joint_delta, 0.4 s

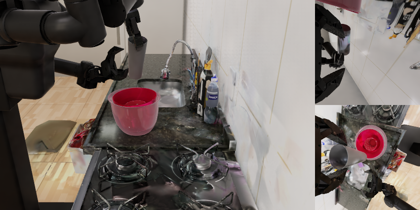R joints -98 -30 75 -108 1 -29 79, 365 71 479, 13 37 -92, -35 88 31, 76. L joints 38 23 17 -112 125 50 -40, 314 215 400, 71 -45 55, -25 56 79, 95. Camera 457 -1094 747, -1 91 -41, 100 1 0

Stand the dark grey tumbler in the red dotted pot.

R476522522500498494543459
